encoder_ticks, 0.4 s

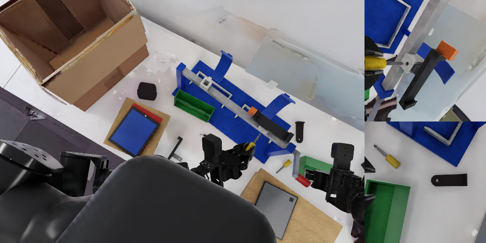R joints -11 -65 36 -100 -68 58 -10, 365 -396 114, 24 4 -97, 33 -94 4, 31. L joints 5 15 -67 -103 48 -15 41, 312 -136 226, 82 -44 -37, -12 -75 65, 18. Camera 159 20 966, 17 9 -98, 47 -88 0
1922,1314,2463,916,1273,2712,1935,31,2104,2217,1284,873,2597,1875,2518,18

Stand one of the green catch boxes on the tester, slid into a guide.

1818,1444,2430,1064,1238,2901,1875,32,2082,2226,1260,877,2611,1855,2532,0
